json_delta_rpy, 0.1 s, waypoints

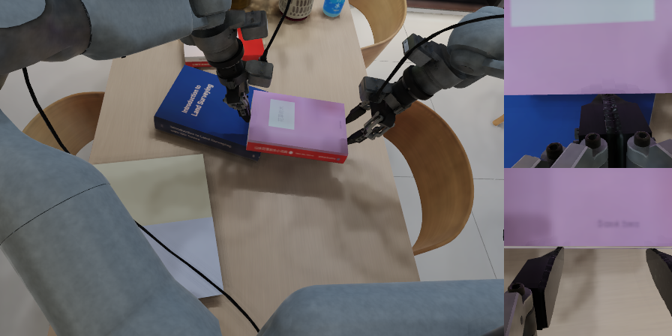R 490 -104 87, 6 43 -90, 99 -15 -1, 56. L 520 114 88, -4 -30 -95, -99 11 0, 0. Camera 11 199 718, 52 -12 -85, -6 -99 10

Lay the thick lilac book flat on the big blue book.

{"right": {"position": {"x": 26.1, "y": 55.5, "z": 10.1}, "rotation": {"roll": 2.3, "pitch": -0.9, "yaw": -2.1}, "grip": 0.55}, "left": {"position": {"x": 18.0, "y": 25.6, "z": 10.6}, "rotation": {"roll": -2.3, "pitch": 0.6, "yaw": -3.6}}}
